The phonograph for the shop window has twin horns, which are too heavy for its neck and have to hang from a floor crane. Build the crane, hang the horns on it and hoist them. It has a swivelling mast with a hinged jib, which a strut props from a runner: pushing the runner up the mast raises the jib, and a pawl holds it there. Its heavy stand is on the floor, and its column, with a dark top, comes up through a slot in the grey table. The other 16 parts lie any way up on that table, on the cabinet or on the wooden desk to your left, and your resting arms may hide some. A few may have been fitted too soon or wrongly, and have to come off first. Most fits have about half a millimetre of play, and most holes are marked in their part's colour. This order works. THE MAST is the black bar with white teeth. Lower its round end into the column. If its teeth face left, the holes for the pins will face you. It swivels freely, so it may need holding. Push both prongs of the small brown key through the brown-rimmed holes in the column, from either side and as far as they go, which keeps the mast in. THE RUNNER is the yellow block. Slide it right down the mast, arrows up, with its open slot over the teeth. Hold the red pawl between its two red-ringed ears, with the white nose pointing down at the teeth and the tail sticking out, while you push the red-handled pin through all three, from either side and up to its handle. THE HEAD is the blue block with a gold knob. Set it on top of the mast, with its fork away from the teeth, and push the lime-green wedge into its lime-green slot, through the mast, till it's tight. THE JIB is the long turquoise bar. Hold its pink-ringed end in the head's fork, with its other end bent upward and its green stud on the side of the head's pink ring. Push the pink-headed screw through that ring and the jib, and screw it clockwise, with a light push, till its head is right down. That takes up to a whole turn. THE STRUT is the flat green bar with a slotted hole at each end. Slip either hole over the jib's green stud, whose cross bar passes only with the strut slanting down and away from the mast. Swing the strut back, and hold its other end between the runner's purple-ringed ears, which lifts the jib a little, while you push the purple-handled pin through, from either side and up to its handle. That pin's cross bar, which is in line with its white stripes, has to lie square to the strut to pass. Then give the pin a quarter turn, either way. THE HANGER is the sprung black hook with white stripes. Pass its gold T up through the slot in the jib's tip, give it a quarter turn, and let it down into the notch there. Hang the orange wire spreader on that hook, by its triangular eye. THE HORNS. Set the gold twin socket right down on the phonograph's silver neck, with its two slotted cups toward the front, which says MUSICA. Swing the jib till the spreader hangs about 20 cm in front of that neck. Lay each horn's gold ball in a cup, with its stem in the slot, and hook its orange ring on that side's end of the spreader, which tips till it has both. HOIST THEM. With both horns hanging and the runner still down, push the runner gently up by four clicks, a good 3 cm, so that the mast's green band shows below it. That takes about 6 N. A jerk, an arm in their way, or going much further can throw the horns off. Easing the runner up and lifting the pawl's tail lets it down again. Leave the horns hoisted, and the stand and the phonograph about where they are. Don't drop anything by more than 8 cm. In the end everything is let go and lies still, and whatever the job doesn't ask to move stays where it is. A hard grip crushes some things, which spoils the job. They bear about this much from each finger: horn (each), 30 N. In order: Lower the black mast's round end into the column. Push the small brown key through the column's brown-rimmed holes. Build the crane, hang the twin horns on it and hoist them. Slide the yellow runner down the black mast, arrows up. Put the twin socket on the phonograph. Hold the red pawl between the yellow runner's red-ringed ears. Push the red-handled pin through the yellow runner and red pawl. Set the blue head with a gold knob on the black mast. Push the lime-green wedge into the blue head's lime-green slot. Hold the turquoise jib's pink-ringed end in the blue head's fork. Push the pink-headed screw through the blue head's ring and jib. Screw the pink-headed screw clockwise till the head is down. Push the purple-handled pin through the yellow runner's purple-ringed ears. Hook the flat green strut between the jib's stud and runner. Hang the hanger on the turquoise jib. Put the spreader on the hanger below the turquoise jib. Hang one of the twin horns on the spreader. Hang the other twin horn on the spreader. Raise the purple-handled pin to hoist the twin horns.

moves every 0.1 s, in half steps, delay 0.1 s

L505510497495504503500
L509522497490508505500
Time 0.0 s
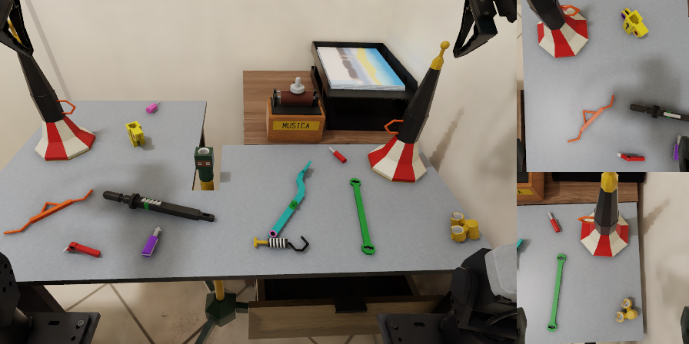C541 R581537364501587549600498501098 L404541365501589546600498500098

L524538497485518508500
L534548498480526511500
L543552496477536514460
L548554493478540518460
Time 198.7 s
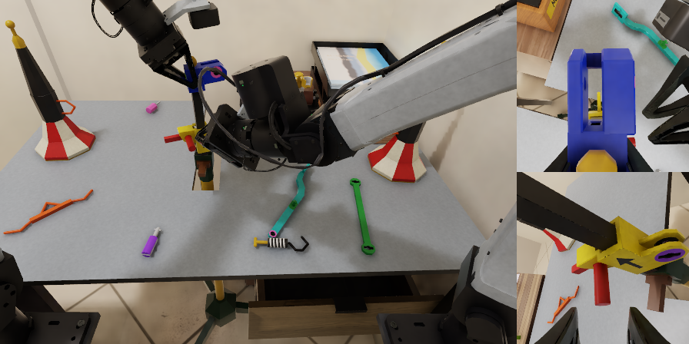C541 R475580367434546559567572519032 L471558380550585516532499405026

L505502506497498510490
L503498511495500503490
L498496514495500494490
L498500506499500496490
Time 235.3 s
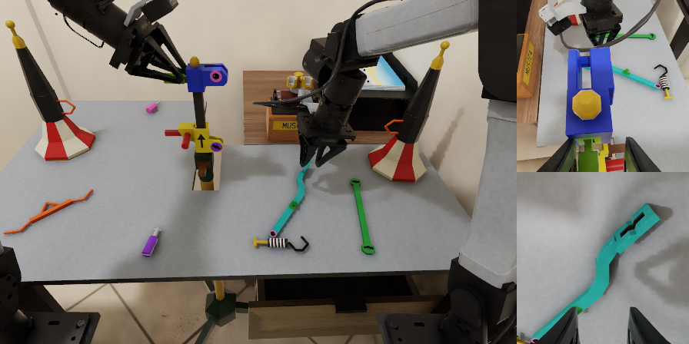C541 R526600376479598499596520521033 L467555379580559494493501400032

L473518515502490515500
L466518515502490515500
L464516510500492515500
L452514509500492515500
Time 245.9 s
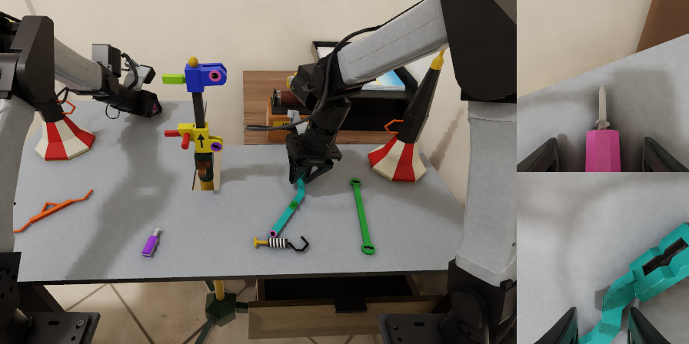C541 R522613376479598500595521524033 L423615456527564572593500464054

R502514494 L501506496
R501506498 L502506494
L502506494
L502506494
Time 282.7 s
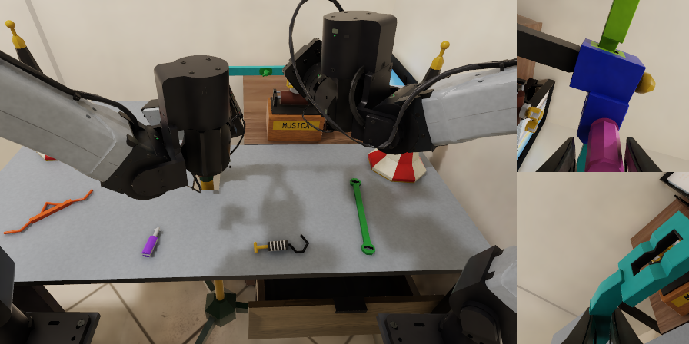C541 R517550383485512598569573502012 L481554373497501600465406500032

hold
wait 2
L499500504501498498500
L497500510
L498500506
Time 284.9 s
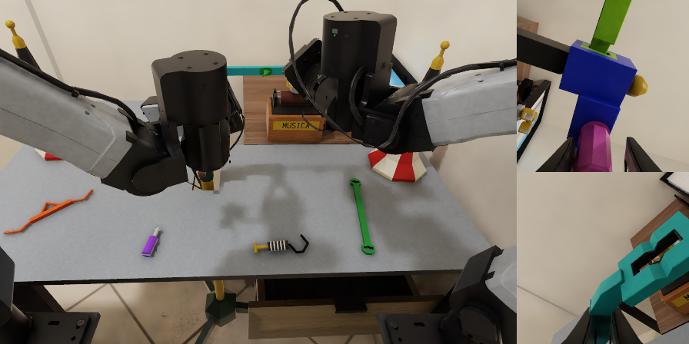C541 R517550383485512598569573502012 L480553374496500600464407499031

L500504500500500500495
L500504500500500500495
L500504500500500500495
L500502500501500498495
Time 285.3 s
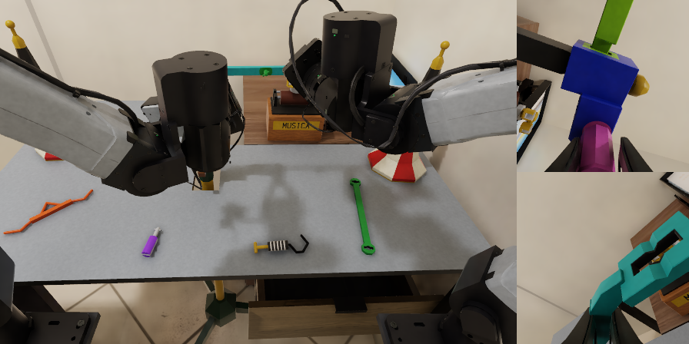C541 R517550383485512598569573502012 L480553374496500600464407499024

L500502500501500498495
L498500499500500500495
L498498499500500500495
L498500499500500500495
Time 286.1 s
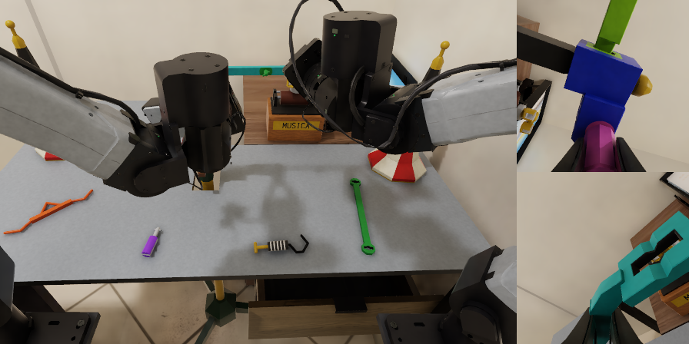C541 R517550383485512598569573502012 L481553374496500600464407499020

L498498501496498591500
L499498502495498630500
L499498504492498652500
L497500503494498661500
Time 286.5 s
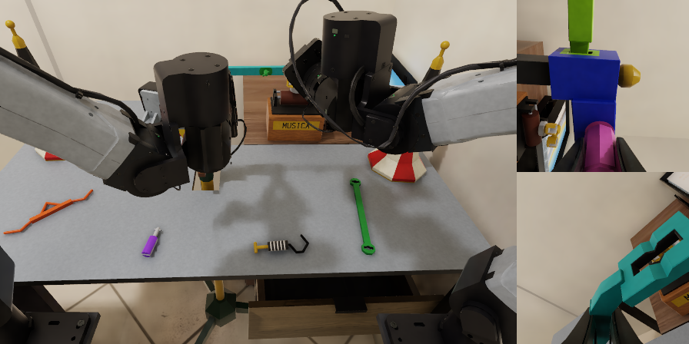C541 R517550383485512598569573502012 L481553374496500600519402501020

L499498502493498665500
L499500504495498624500
L499498504497498579500
L499500504497498589500
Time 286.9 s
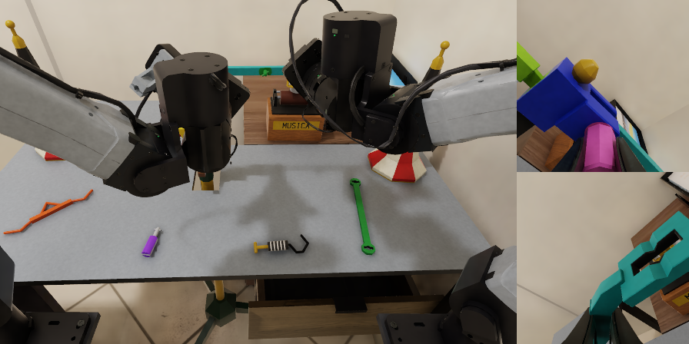C541 R517550383484512598569573502012 L481553374496500600569428503020

L499500504495498615500
L499500504493498642500
L499500504493498657500
L499498504493498663500
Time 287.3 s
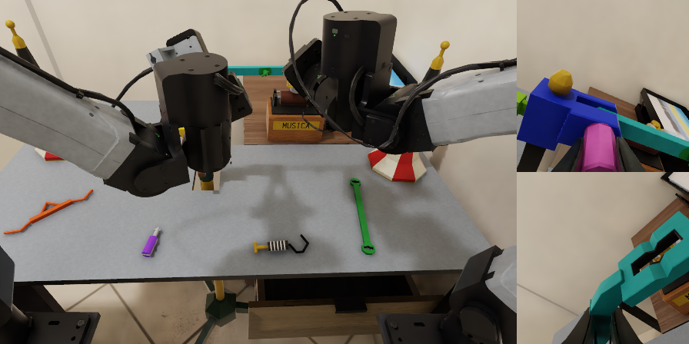C541 R517550383484512598568573502012 L481553375495500600598482504020

L499500504492498667500
L499500502495498624500
L499500502497498580500
L499500502498498543514
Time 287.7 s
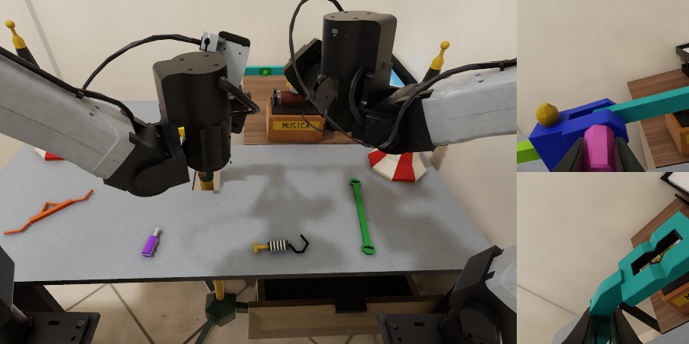C541 R517550383485512598569573502012 L481553375496500600593536504022

L499502502499498525513
L499502502498498514507
L499502502499500510500
hold
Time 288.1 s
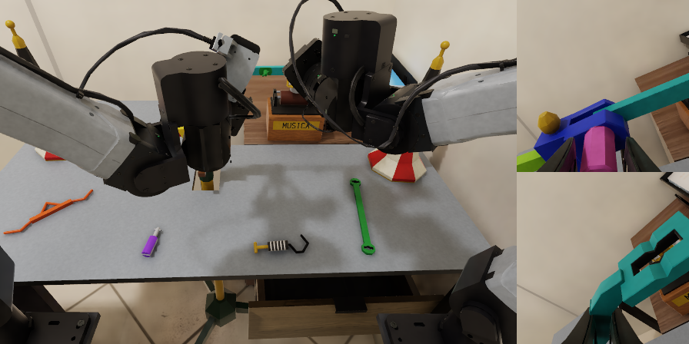C541 R517550383485512598569573502012 L481553375496500600590543504032

hold
hold
hold
hold
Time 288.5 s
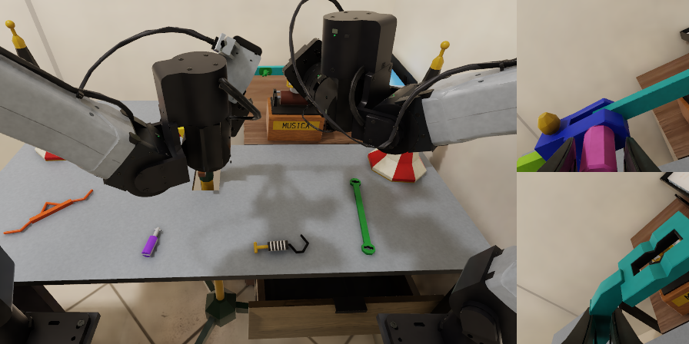C541 R517550383485512598569573502012 L480553375496500600590544504032

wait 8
L502502501500500487500
L502502501501500477500
L502500501501500446500
L502500501503502420500
L502500501505502387500
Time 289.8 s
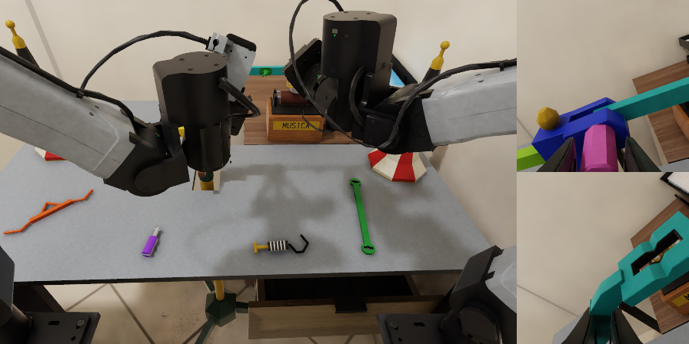C541 R517550383485512598569573502012 L480553375496500600596527504032

L502498501506502366500
L502498501507502352500
L502498501508502348500
L502498501506502387495
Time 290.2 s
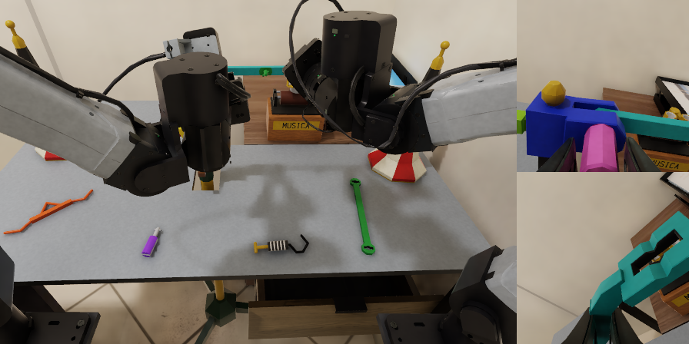C541 R517550383485512598569573502012 L480553375496500600589455504031

L502498501504500430495
L502502501500500465494
L502502501501500484494
L502500501501500490494
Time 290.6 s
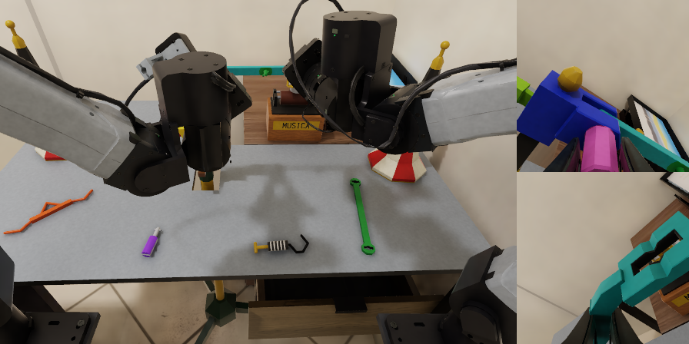C541 R517550383485512598569573502012 L480553375496500600578438503024

L502498501500500494494
L502500501501500498494
L502498501500500500494
L502500501500500500495
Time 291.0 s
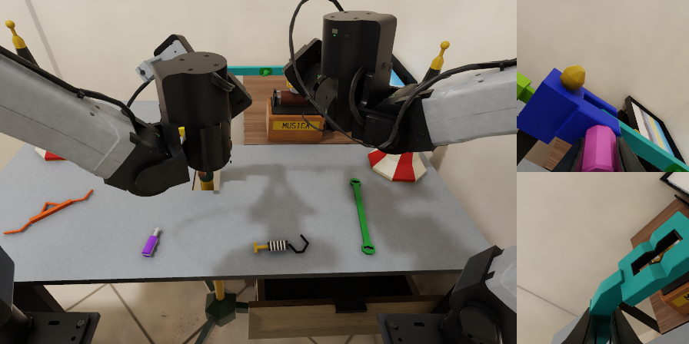C541 R517550383485512598569573502012 L480553375496500600577436503020

L500498500500500500495
L499500502500500500507
L498498506
L498498506497500545500
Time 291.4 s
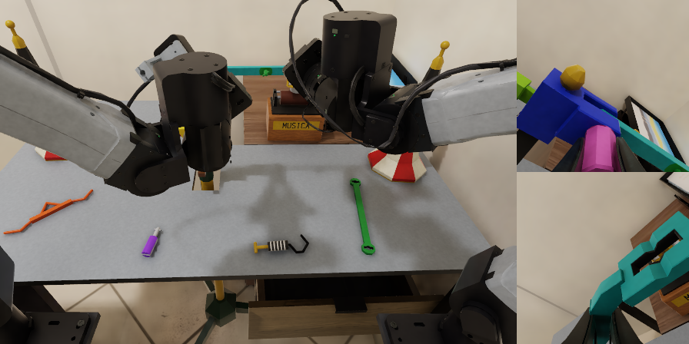C541 R517550383485512598569573502012 L481553375496500600577436503020

L499498504497498589500
L499498504496498626500
L499500504493498648500
L497500503492498658500
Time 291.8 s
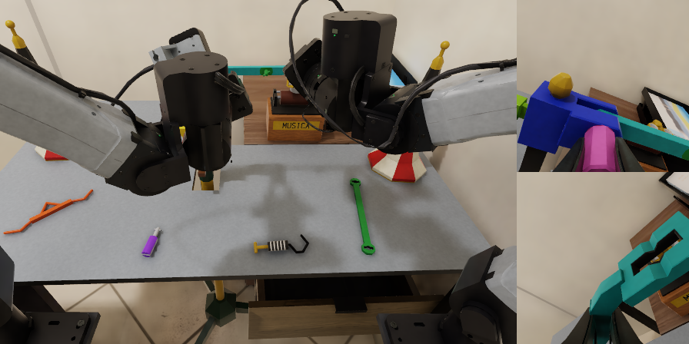C541 R517550383485511598569573502012 L481553375496500600596473504020

L497498503493498665500
L498498501494498625500
L498500501496498582500
L498500501499498546514
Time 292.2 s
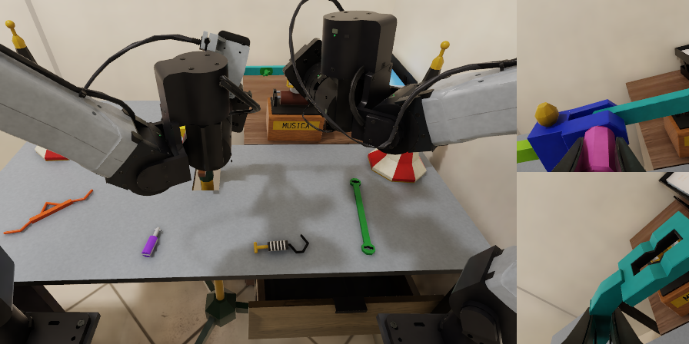C541 R517550383485511598569572502012 L481553375496500600594533504020

L496500501498498527513
L496500501499498516507
L496498501500498508500
L496496501
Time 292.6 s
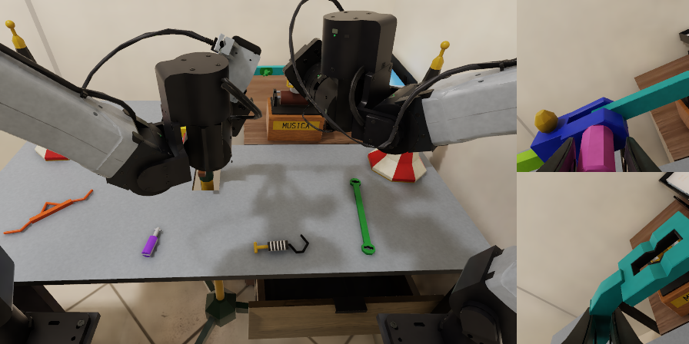C541 R517550383485511598569572502012 L481554376496500600590544504032

L498496501
L499496498
L500496494
L502496494
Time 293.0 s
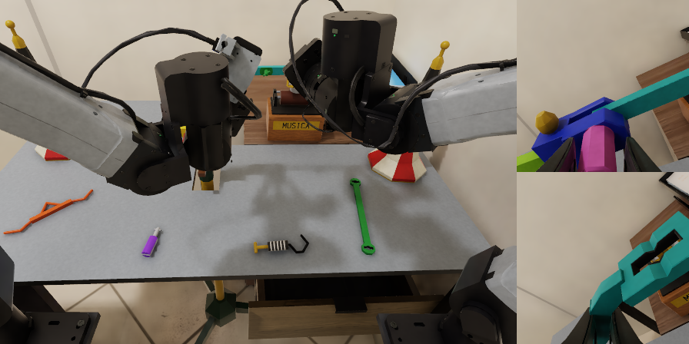C541 R517550383485511598569573502012 L481554376495500600589545504032

L502496494
L502496494
L501496496
L501496496
L499496496
L499496498
L499496498
L501496498
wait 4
R502512499499500502490 L498500491
R505522497498500501490 L499502483500502500500
R505536497496498507490 L495510474499500502500
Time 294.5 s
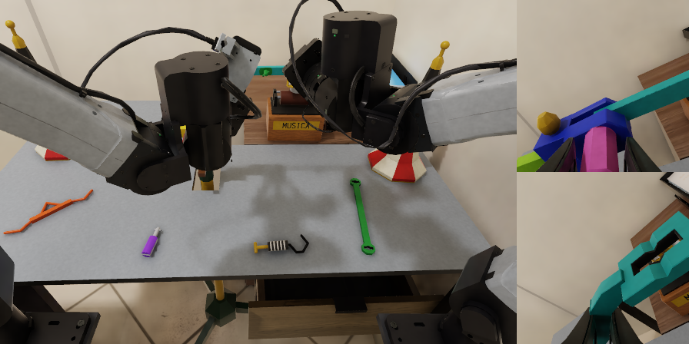C541 R517550383485511598568573502012 L480553375495500600590544505032

R505544497493498508490 L489520467498498506500
R502526501495500509490 L488526448497496510500
R498506501498500506490 L489524432497496510500
R498504501499500502530 L496512424499498504500
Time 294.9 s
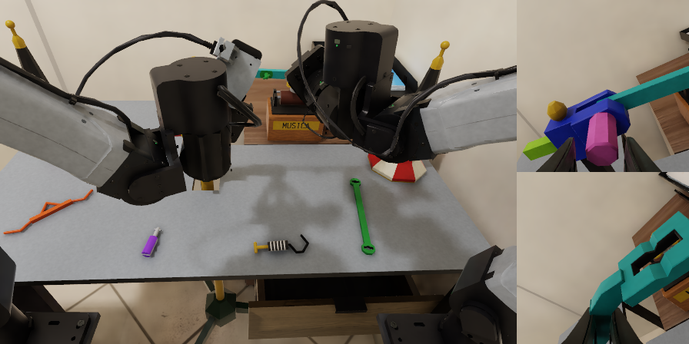C541 R517552383484511598564577502016 L482553366496499600590543504032

R498502501499500502530 L499502425499500502500
R504500478499502502521 L494506450
R510496459 L488512476498496506500
R517494457 L485520494499496510500
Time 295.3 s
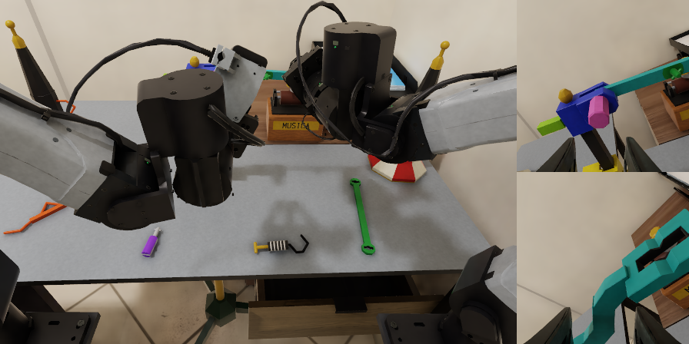C541 R517553381483513598566575502040 L482550358497499600592540503032

R518486460503506505500 L490522497499498510500
R515492463503506505500 L493522496498500512500
R513496464501506504500 L495524496498500512500
R515496471501506504500 L499518498498500508500
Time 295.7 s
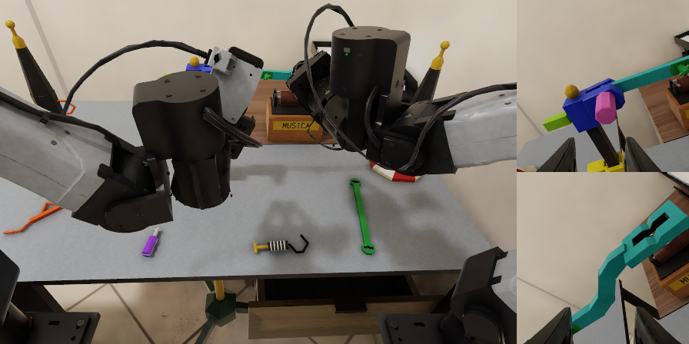C541 R518552374483511598566575503040 L481552358496499600591542504032

R514494475501506504500 L501512498
R513496477501506504500 L502508501
R513498479501504504500 L502506501
R513498479501504504500 L502506501
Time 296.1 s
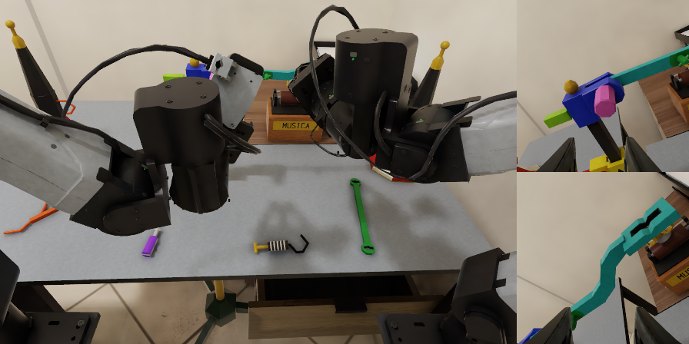C541 R518551371483511598566575503040 L481552358496499600590543504032

R513498479501504504500 L502506501
R511498484501504504500 L502504501
R511500491501506504500
R510502495499506504500
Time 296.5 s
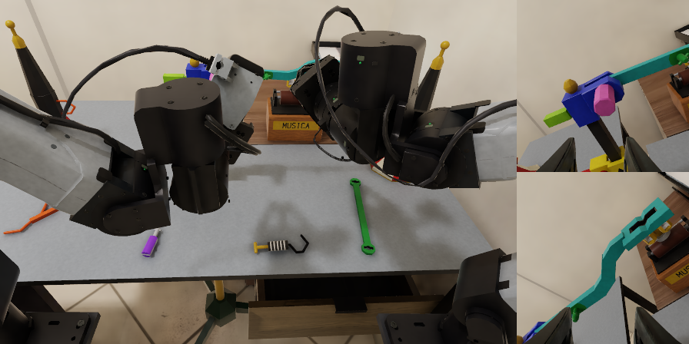C541 R519551369483511598565576503040 L481553358496499600590544504032

R507502496499504504500
R507500496501504504500
R507498496501504504500
R507498496
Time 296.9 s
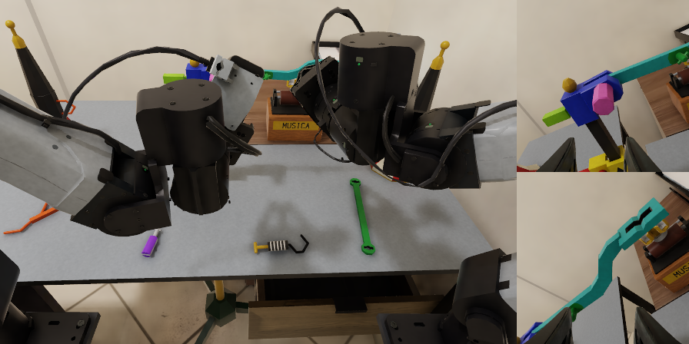C541 R519551369484511598566575502040 L481553358496499600590544504032

R505496497
hold
hold
hold
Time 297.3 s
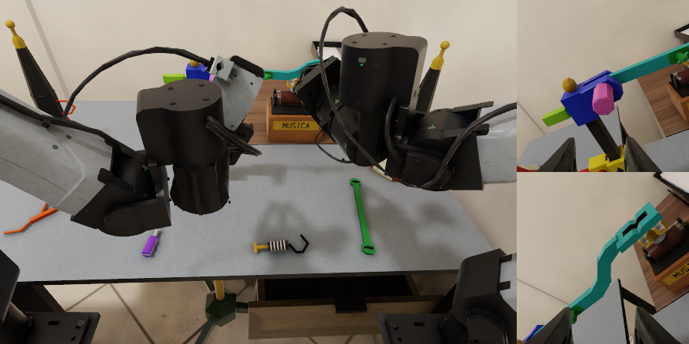C541 R520551369485511598564577502040 L481553358496499600590544504032

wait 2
L493494510502502501500
L487486521502506501500
L467472534504508501500
L450454543505510497500
L453450538507510496500
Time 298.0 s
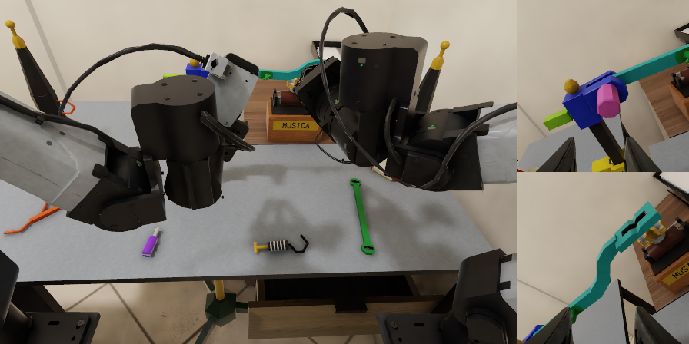C541 R520551368485511598564577502040 L477551362496499600590544504032

L454448534507512496500
L452452536506514502500
L443444537508512500500
L461450526509512498500
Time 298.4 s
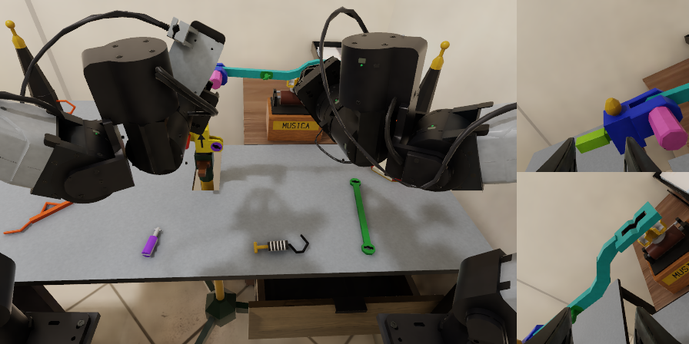C541 R520551368485511598564577502040 L467544368498497600591542503032

L466450523506510500500
L463448525506508502500
L450424529508506494500
L462420522511506491500
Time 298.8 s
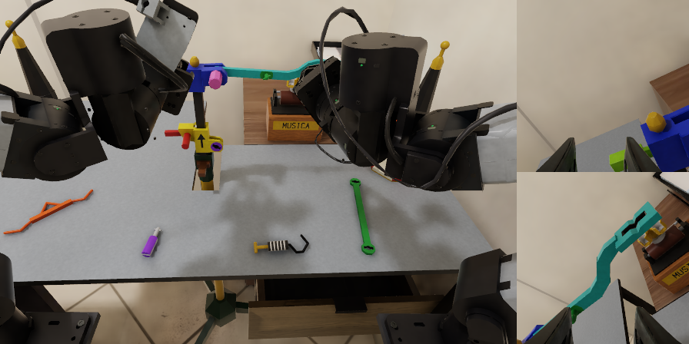C541 R520551368485511598564577502040 L460540373499498600589545502032

R473508498492494500500 L458414521509506490500
R449516497484488499500 L450422521504502493500
R425516499477484501500 L437414523505500491500
R430496502483486508500 L451416517508502488500
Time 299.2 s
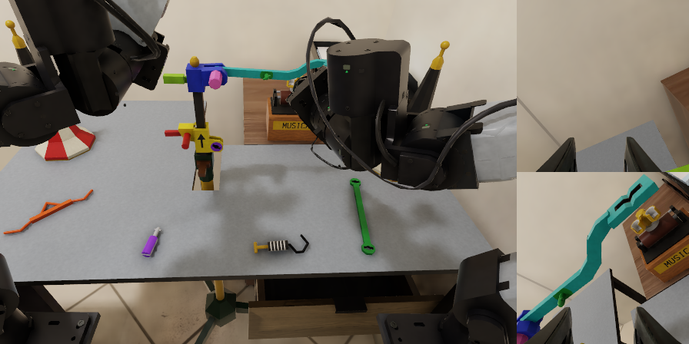C541 R513557367481522596569572497040 L450531377496500600589546503032

R432494498483488509510 L448420512505500489500
R431502492480488504510 L443424510498496491500
R424508490476488503505 L428418510499492489500
R437502494481492507500 L442418506504494487500
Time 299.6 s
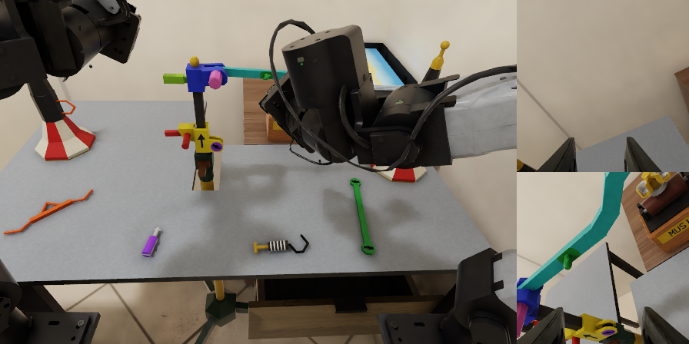C541 R505560365476533591572569493050 L442526380492507599588547504032

R434504491480494504500 L437428500499490489500
R427512487475492501500 L428440495492486493500
R421514485473492500500 L425440494492482491500
R418516482471492498500 L449444495501488490500
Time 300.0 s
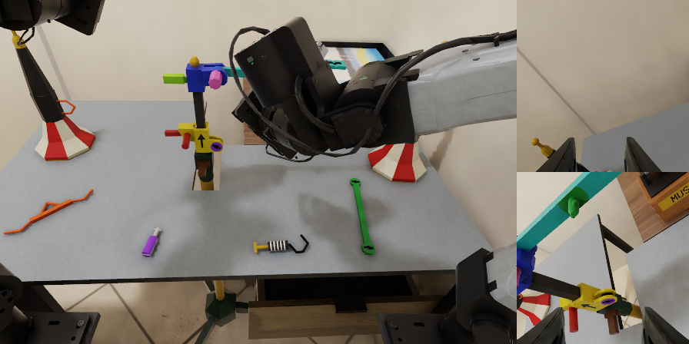C541 R496565362475547584576563487050 L430520380482516597587548508032

R415516477470494495500 L473458498505496491500
R421514479473494498500 L487472500504500493500
R421516479474496496500 L492476500504500495500
R421522477473494492500 L494474498506500493500
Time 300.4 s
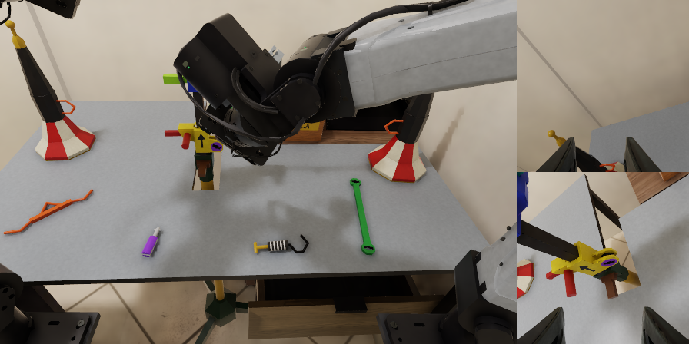C541 R484570357477564573583552481050 L428519380481517597588547509032

R425520478475496494500 L492472498508500494500
R426526476473494492500 L492472498507500496500
R424530473472494490500 L492476498506500495500
R428528476476494491500 L497484497
